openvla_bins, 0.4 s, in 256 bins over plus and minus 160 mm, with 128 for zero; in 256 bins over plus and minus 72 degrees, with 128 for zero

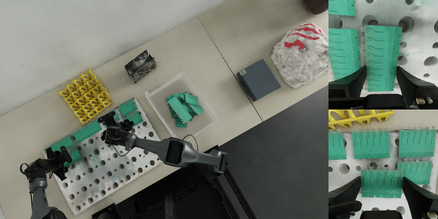R -224 95 1032, -10 -3 99, 89 -45 7, 82. L -499 259 1026, -2 12 99, 51 86 -10, 59. Camera 1111, 0 -15 -99

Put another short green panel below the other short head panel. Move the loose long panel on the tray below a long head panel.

120 133 146 128 128 127 108 128 128 128 128 128 128 47
